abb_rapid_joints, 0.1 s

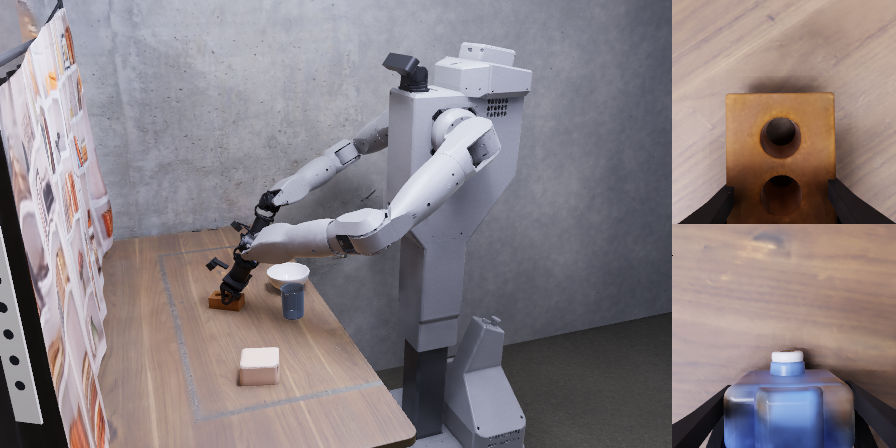R joints -18 -61 42 100 -80 -44 -24, 568 -357 40, 47 9 -88, 18 -98 0, 64. L joints 62 20 -89 -69 92 43 -25, 696 -55 27, 37 -24 -90, -54 -84 1, 46. Torso joints -193. Base. Head 0 54. Camera 947 1672 905, -32 -88 -34, -94 34 0
T_ROB_R: MoveAbsJ [-18.3,-61.4,41.8,99.6,-80.5,-44.2,-24.1], vmax, fine, tool0;
T_ROB_R: g_MoveTo 64.5;
T_ROB_L: MoveAbsJ [62.4,20.2,-89.4,-68.8,91.8,42.7,-24.9], vmax, fine, tool0;
T_ROB_L: g_MoveTo 45.9;
Set_torso [-193.0];
Set_base [0.0,0.0,0.0];
Set_head [0.0,54.3];

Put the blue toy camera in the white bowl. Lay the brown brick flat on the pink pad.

T_ROB_R: MoveAbsJ [-18.1,-61.9,41.5,100.7,-81.9,-45.1,-25.1], vmax, fine, tool0;
T_ROB_R: g_MoveTo 23.2;
T_ROB_L: MoveAbsJ [62.6,20.3,-89.3,-69.6,92.2,43.0,-25.7], vmax, fine, tool0;
T_ROB_L: g_MoveTo 1.1;
